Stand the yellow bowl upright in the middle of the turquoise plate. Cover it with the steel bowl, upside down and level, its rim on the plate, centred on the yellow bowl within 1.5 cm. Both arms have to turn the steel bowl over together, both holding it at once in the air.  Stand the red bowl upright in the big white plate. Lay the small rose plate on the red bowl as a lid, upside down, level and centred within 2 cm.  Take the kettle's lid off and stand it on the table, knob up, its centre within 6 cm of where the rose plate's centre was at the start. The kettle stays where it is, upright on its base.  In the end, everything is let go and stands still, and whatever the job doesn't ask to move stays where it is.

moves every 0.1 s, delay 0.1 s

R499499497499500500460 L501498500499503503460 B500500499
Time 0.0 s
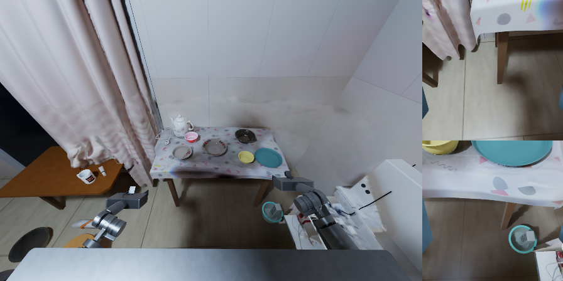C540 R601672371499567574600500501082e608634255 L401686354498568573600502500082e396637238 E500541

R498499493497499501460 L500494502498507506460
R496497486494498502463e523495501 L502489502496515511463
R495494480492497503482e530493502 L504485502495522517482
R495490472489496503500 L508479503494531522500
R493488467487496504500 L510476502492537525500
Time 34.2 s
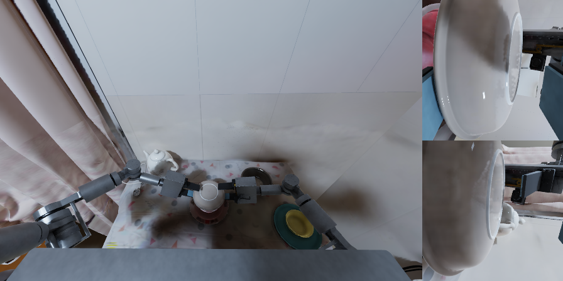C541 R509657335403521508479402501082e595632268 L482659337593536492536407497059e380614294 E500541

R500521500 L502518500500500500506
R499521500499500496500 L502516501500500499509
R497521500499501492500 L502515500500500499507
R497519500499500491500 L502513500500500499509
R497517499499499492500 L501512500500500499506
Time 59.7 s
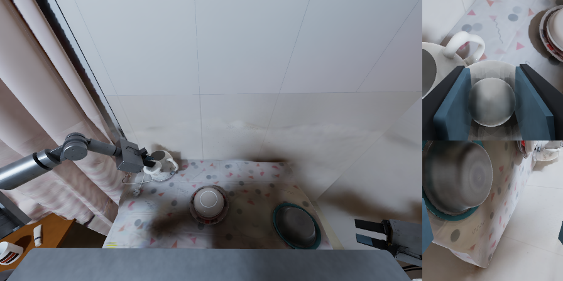C541 R630649291426550545457414526081e664583207 L429635359556577530547500412025e348590290 E500541

L508532448499522500500
L507541453499521499500
L507547458500520498500
L506551464500518498500
L505553468499516498500
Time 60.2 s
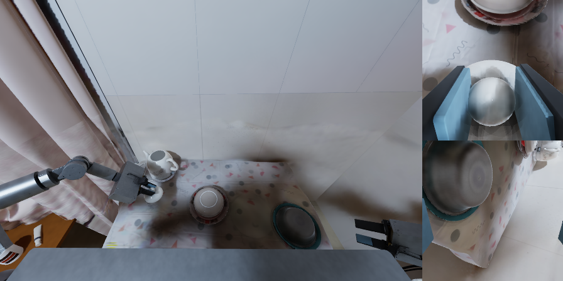C541 R630649291426550545457414526081e664583207 L433656333565576506508500400025e344596282 E500541

L505545476499513498500e514528491
L503538482500510498500e515526493
L503525489500506498500
L502516494499503499500
L501512497
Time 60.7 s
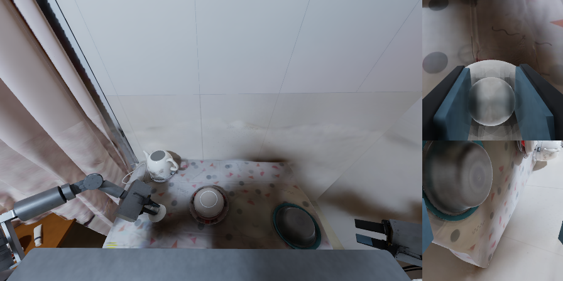C541 R630649291426550545457414526081e664583207 L434676322567574492488499401025e350607278 E500541

L501511498
L501511499
L500510500
L500505500500501500531
L501501500500501500531
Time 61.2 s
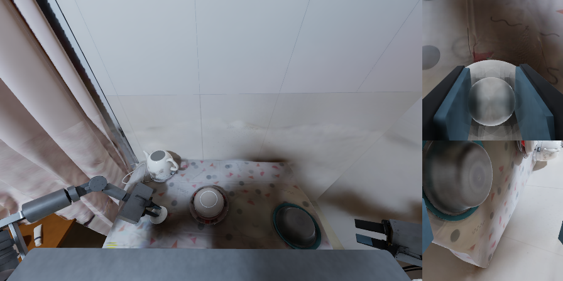C541 R630649291426550545457414526081e664583207 L435681322567574491487500401030e352610278 E500541

L500500500500500500518
hold
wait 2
L496494501
L492488501
L484472502
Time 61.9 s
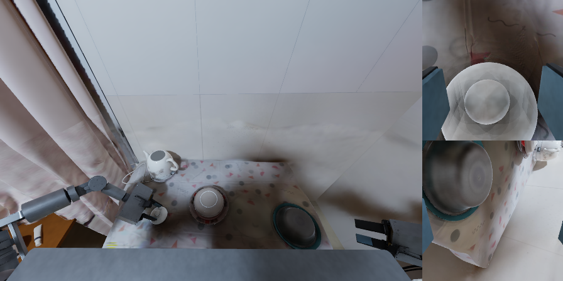C541 R630649291426550545457414526081e664583207 L434679322567573491487499401055e351608278 E500541

L478458503
L479453504
L482450503
L488465503
L492480503e495493498
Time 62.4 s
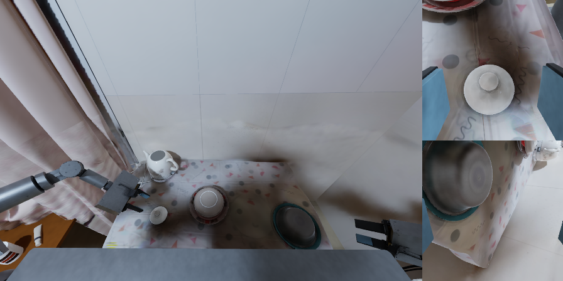C541 R630649291426550545457414526081e664583207 L424657323567573491487499401055e342597278 E500541

L497491501e499500498
hold
hold
hold
hold
